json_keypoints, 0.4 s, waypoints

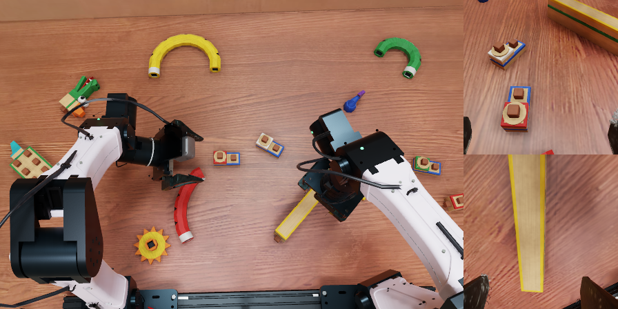R 201 -150 127, -2 11 -99, -70 -71 -6, 62. L 298 102 111, 1 -86 -52, -100 -1 -1, 91. Camera 19 24 908, 34 1 -94, -2 -100 -1
{"right": {"points": [204.0, -162.7, 245.8, 229.9, -120.6, 129.0, 172.9, -179.0, 124.0]}, "left": {"points": [296.6, 204.8, 172.8, 242.0, 101.7, 110.4, 353.5, 102.3, 111.5]}}

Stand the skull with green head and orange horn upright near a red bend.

{"right": {"points": [206.8, -162.8, 248.8, 233.9, -120.2, 132.5, 177.1, -179.3, 126.7]}, "left": {"points": [316.4, 254.6, 185.4, 273.3, 151.8, 114.1, 384.2, 165.7, 114.6]}}
